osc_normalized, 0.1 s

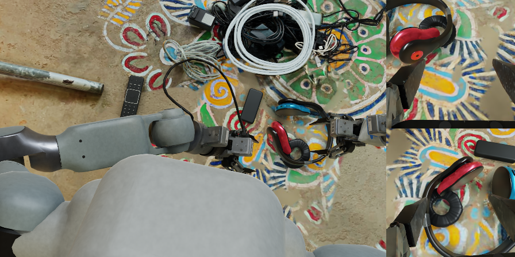R 318 -273 122, -11 64 -76, 99 17 0, 71. L 238 -134 126, 3 -71 -71, -99 -9 5, 75. Camera 73 -3 1373, 16 3 -99, 20 -98 0

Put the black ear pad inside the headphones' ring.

[0.003, -0.005, 0.014, 0.002, 0.005, -0.003, -0.49, 0.000, 0.013, -0.001, 0.000, 0.000, 0.000, -0.51]
